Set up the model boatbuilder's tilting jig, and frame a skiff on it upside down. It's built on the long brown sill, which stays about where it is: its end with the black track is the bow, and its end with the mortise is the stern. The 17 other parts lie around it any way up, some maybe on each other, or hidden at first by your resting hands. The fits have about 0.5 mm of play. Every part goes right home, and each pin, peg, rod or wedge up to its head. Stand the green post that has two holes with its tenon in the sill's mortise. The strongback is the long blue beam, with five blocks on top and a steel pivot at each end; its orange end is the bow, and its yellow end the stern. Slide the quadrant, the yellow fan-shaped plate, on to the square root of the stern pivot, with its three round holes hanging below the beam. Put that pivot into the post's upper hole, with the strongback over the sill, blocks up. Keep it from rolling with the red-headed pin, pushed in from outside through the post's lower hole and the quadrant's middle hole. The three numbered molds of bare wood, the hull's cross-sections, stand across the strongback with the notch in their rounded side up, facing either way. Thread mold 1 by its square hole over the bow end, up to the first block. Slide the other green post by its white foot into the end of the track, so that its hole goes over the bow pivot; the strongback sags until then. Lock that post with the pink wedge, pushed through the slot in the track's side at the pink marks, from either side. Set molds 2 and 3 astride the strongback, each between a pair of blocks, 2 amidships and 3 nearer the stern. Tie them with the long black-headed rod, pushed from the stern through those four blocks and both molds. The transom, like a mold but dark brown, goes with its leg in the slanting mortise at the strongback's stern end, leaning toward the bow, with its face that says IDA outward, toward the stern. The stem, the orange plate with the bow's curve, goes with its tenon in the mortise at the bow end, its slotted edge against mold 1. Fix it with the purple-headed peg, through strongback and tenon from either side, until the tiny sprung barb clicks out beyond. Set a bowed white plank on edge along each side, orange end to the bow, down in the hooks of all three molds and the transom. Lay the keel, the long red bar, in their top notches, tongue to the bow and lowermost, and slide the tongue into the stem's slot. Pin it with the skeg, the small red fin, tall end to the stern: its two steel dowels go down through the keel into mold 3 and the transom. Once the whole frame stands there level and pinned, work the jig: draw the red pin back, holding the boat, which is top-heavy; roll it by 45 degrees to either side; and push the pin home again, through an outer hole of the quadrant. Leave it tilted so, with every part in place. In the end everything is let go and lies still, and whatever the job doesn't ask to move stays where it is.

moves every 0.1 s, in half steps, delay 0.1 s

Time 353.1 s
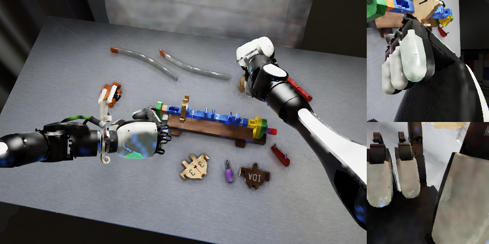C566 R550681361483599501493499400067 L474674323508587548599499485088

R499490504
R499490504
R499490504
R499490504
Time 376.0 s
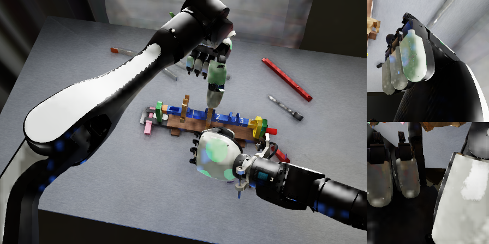C566 R527666306496600505586506449068 L516652335524574437513562578089

R550452527467560519490
R546452525469560520490
R541452531471558520490
R538450537475554519490
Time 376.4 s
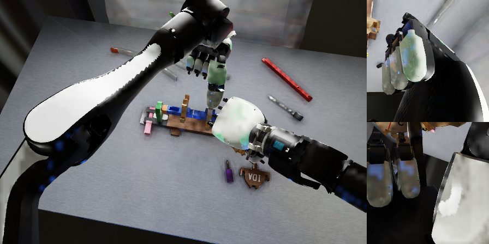C566 R533657310478597487558502418068 L516652335524574437513562578089

R525454534471554528490
R517458535470554533490
R511464536466552535490
R504468538466548535490
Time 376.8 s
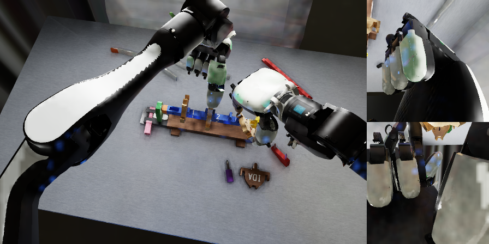C566 R536649316453586480529494404068 L516652335524574437513562578089

R498476539464548536490
R496482542464546536490
R495494538464544536490
R495502536464542534490
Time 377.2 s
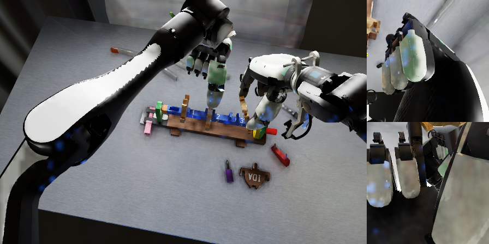C566 R535645323426564481501473404068 L516652335524574437513562578089

R498516529467536527490
R496524523468532525490
R498536513477522517490
R500544508484514511490
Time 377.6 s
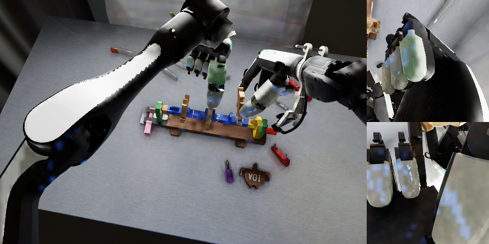C566 R534649328412546488487453413068 L516652335524574437513562578089

R500546502491508504490
R500542500
R498524500
R498510500
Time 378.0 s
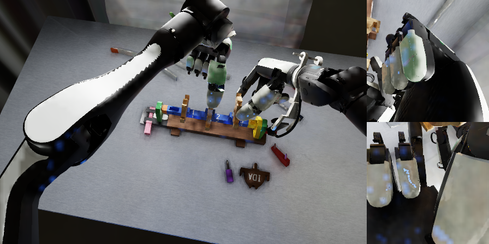C566 R534655328411545489486450415068 L516652335524574437513562578089

hold
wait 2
R500508500502504502490
R500510500505506503490
R501510494
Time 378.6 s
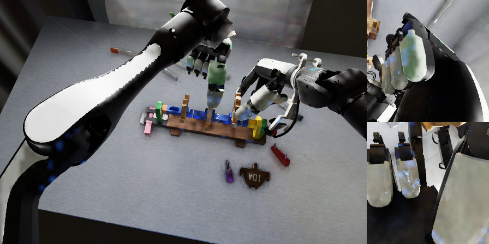C566 R534656329410543492484451414068 L516652335524574437513562578089

R501506496
hold
hold
hold
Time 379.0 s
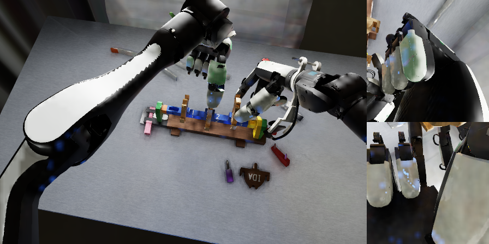C566 R534657328410544492484452414068 L516652335524574437513562578089

hold
R500504498
R500504498496500501490
R500504498
R498504500
R500506500
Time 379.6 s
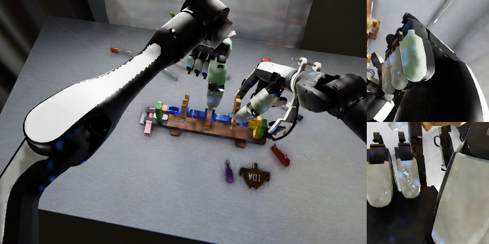C566 R534657328410543491484450415068 L516652335524574437513562578089

R500506500
R500506500
R500508500
R500516500
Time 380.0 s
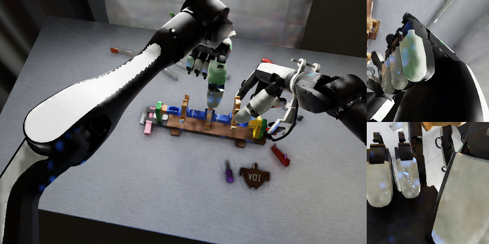C566 R534658328410543491484450415068 L516652335524574437513562578089

R500522500
R500516500
R500506500
hold
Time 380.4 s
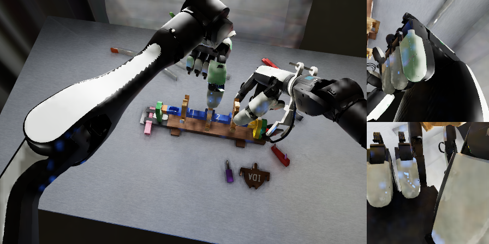C566 R534661328410543492484450415068 L516652335524574437513562578089

hold
R500506500502500500490
R500510500
R500514498
R500514498502500500490
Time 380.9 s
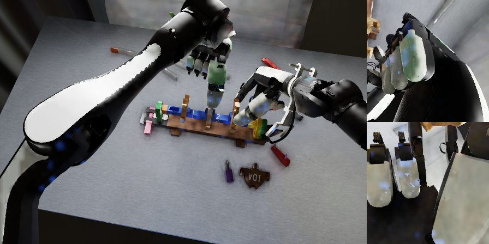C566 R534662328410543492484451414068 L516652335524574437513562578089

R500514498
R500514498
R500508498
R500504498
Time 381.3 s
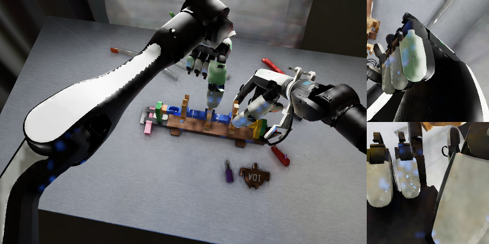C566 R534664328410542493484451414068 L516652335524574437513562578089

R500504498
R502504498
R500504498
R500504498
R500504498
R500504498
R500504498
R500504498
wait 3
R500502498502498498515
R500502500502498498515
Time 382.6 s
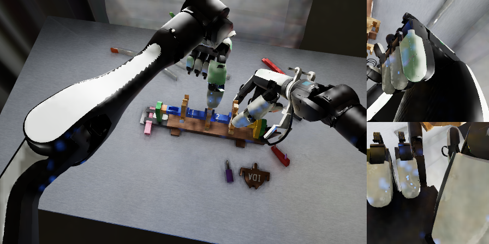C566 R533664328410542493484452414068 L516652335524574437513562578089

R502502500502500498512
R502500500500500500508
R504498501500500500506
R500496502
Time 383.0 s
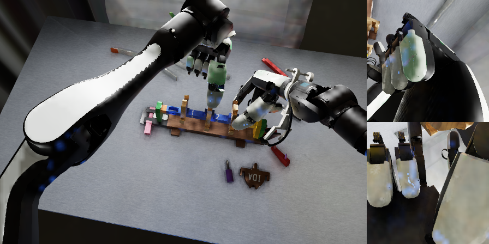C566 R534666327411544491484452414074 L516652335524574437513562578089

R499492504
R499494504
R499496504
R498496502
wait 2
R511482502
R521464502
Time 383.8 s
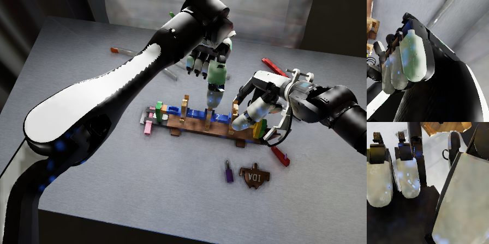C566 R534663327411544491485452414075 L516652335524574437513562578089

R540462506503506493496
R555470507505510485500
R577494507506512468487
R593508508506516460488
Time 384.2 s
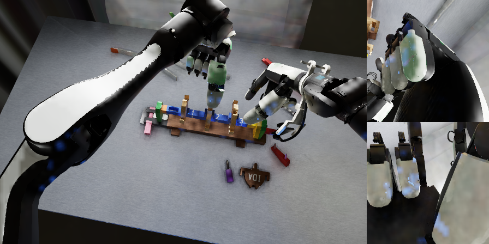C566 R546659330417555501471458414069 L516652335524574437513562578089

R610526509509518451479
R618536507510520449485
R615544505512518449479
R611550504511518451485
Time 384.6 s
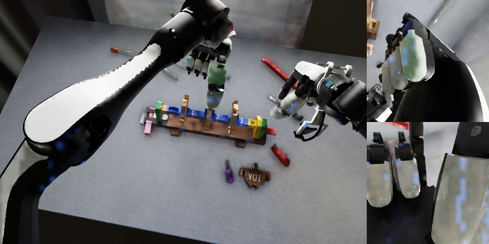C566 R565664332436575516450475417048 L516652335524574437513562578089

R593550504511516455490
R580550504510514457500
R546554503508508468500
R519556504506504478500
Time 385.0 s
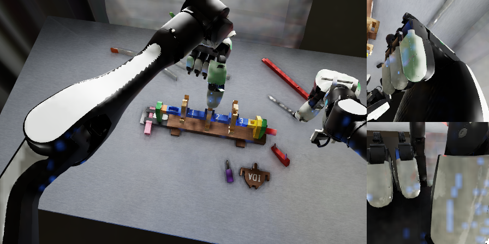C566 R581673334460587529436496423039 L516652335524574437513562578089

R502552502502500487500
R495544503
R496526503
R500510500
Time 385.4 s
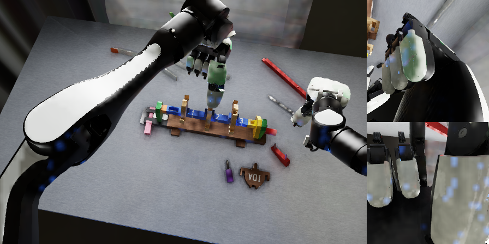C566 R580681334464589529436500423039 L516652335524574437513562578089

hold
hold
R504502499
hold
hold
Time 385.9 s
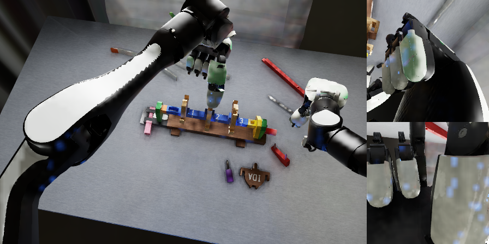C566 R580682334464589529437500423039 L516652335524574437513562578089

hold
hold
R497486505
R496472509
R486458519502496502500
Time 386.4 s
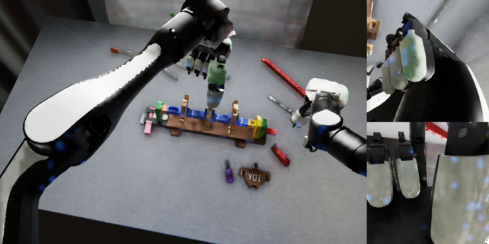C566 R580679335465589528437500422039 L516652335524574437513562578089

R476452525503494504500
R477490519
R480528512501498504500
R487542505
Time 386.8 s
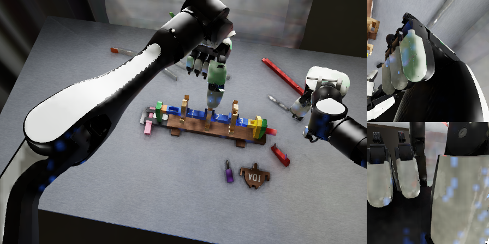C566 R577677338463588529438500421039 L516652335524574437513562578089

R488536502
R495518503
R498506500
hold
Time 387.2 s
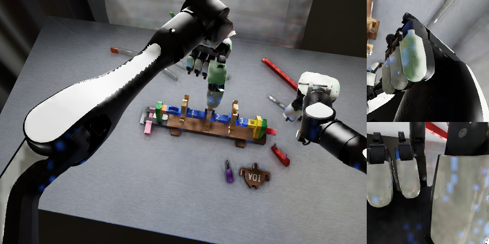C566 R576682339463589528439499421039 L516652335524574437513562578089

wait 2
R505488493499494494506
R511476484498488488506
R518462470498480482518
R523450463498476478517
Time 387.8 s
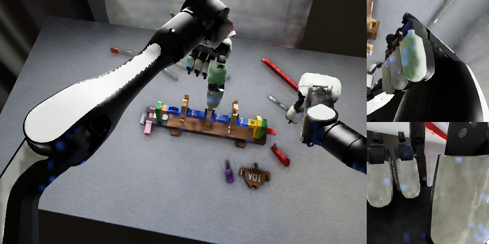C566 R578678335468592523446503416042 L516652335524574437513562578089

R529438451499470474533
R532430445500466469528
R531432443500466469535
R526438448503470473527
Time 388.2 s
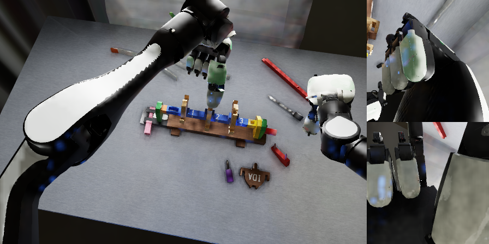C566 R584666325485598517468511406071 L516652335524574437513562578089

R523446453504474477521
R523452453502476477513
R519460462500480480509
R514468469501484485506
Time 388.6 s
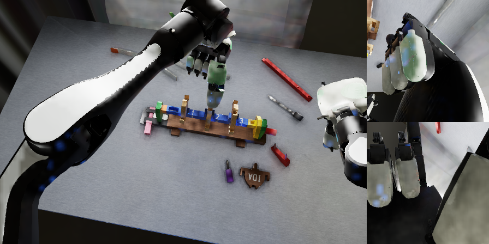C566 R590656316500599516488516402088 L516652335524574437513562578089

R505482485503492493505
R499494494
hold
hold
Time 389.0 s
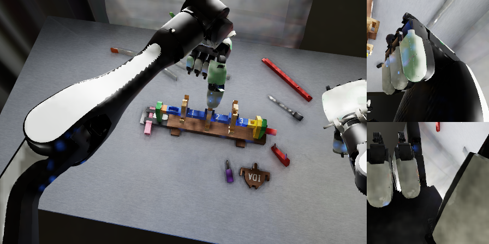C566 R590655315502598517491517402089 L516652335524574437513562578089

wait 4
R497506507499506506496
R495512515500514510500
R489520527502522518486
R486526533501528524487
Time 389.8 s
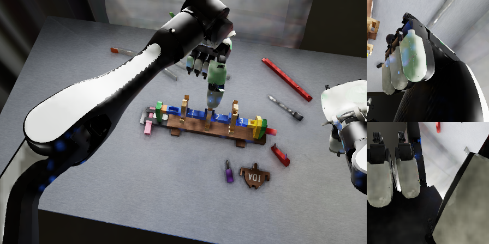C566 R588658318494598517479516404082 L516652335524574437513562578089

R482534542502534528473
R481540549502542532479
R480544551502542532469
R479544549502542532478
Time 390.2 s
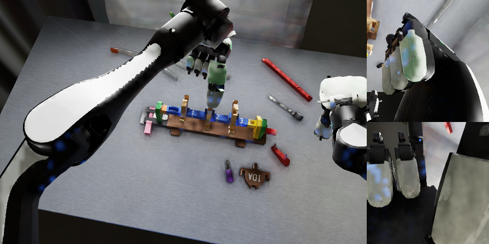C566 R585666326478595523450509414048 L516652335524574437513562578089

R480546543504540530485
R483550538504538528494
R487552527501526516500
R491556518500518510500
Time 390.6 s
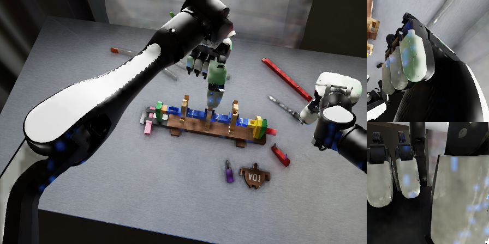C566 R582674333468589532432501427039 L516652335524574437513562578089

R492548512499508504500
R493540507
R497522505
R498508500
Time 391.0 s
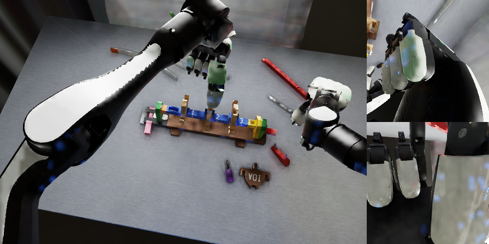C566 R580681334467589532429499430039 L516652335524574437513562578089

R500500502
R502500500
hold
R503510504
R503520505
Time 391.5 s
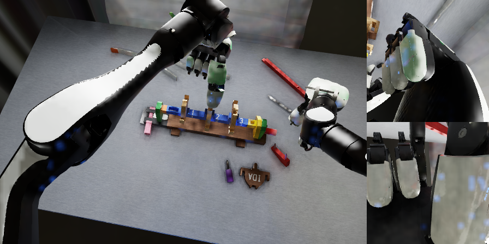C566 R580682335467589532429500430039 L516652335524574437513562578089

R503524505
R495524505
R495518503
R496514501
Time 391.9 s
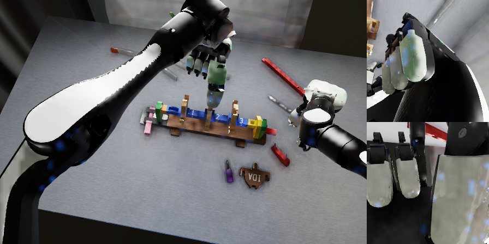C566 R580686335468589532429500430039 L516652335524574437513562578089

R498510500
R500506502
R500504500
R498504498
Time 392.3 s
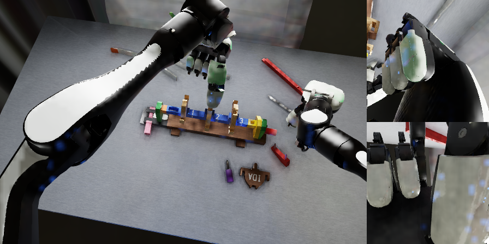C566 R580687336468589533429500430038 L516652335524574437513562578089

R498504498
R498504498
R500504498
R500504498
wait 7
R500502500500498500464
R500504498500498500464
R498502498500500500479
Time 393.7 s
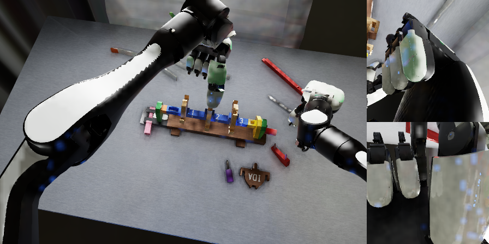C566 R581687336468589533429500429013 L516652335524574437513562578089

R498498500500500500491
R500498500500500500491
R498498500500500500491
R498494500
R500490502
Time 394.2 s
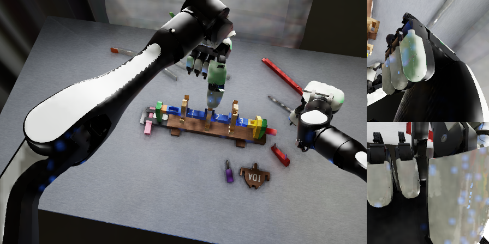C566 R580687335468589532429500430013 L516652335524574437513562578089

R500482502
R502476502
R502468502
R507464503
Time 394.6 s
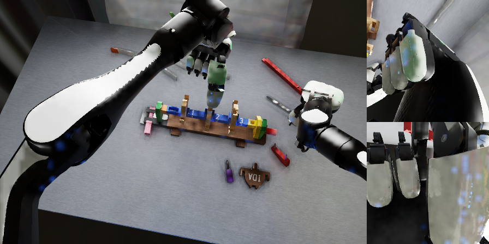C566 R579685335467589531430499429013 L516652335524574437513562578089

R507470503
R505478503
R505488503
R503492504
